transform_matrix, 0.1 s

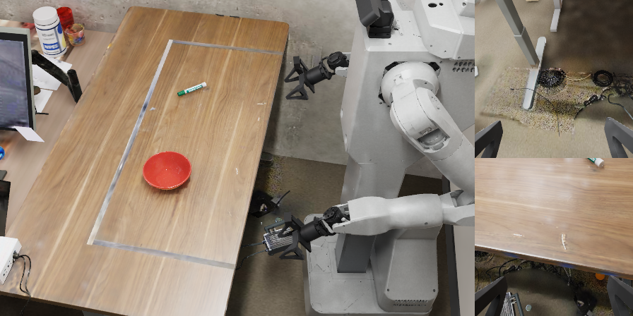R 301 -282 89, 83 1 -56, 1 -100 -1, 89. L 338 289 -97, 79 8 -61, -1 -99 -15, 89. Base. Head 0 50. Camera 476 1372 1556, 1 -66 -75, -100 -1 0
right matrix: 0.560 0.006 0.829 0.301 -0.003 -1.000 0.009 -0.282 0.829 -0.008 -0.560 0.089; gripper: 0.089
left matrix: 0.614 -0.013 0.789 0.338 -0.126 -0.989 0.081 0.289 0.779 -0.149 -0.609 -0.097; gripper: 0.089
base: 0.000 0.000 0.000
head: 0.000 0.865

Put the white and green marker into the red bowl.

right matrix: 0.561 0.017 0.828 0.310 0.001 -1.000 0.020 -0.285 0.828 -0.010 -0.560 0.091
left matrix: 0.614 -0.014 0.789 0.338 -0.126 -0.989 0.080 0.289 0.779 -0.149 -0.609 -0.097
head: 0.000 0.862
